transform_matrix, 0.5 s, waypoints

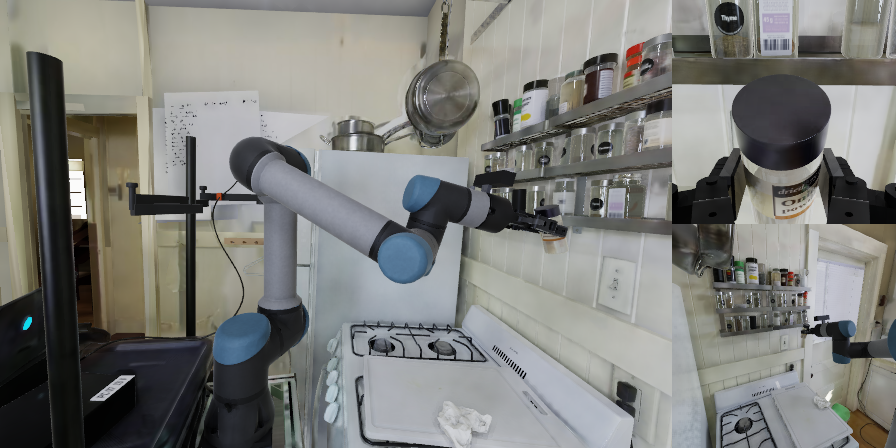R 612 -153 476, 97 -15 -21, -15 -99 1, 38. Camera 66 -604 512, 21 97 -8, 98 -21 5
matrix: 0.208 -0.150 0.967 0.612 -0.025 -0.989 -0.148 -0.153 0.978 0.007 -0.210 0.476; gripper: 0.038

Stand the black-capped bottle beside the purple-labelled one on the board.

matrix: 0.462 -0.129 0.877 0.606 -0.059 -0.992 -0.114 -0.056 0.885 0.001 -0.466 0.310; gripper: 0.000
